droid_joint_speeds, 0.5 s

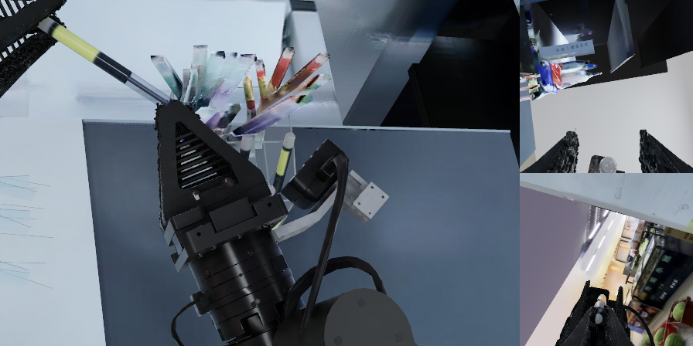R joints 50 68 16 66 28 71, 278 -104 275, 91 35 22, 28 -13 -95, 7. L joints -32 96 51 52 34 -86, 352 -22 287, 39 -91 10, -15 4 99, 40. Camera -8 -2 717, 47 -29 -83, -14 -96 26

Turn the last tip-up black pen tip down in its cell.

[-0.01, 0.00, 0.00, 0.00, -0.02, 0.00, 1.00, 0.00, -0.01, -0.01, -0.01, -0.01, 0.00, 1.00]
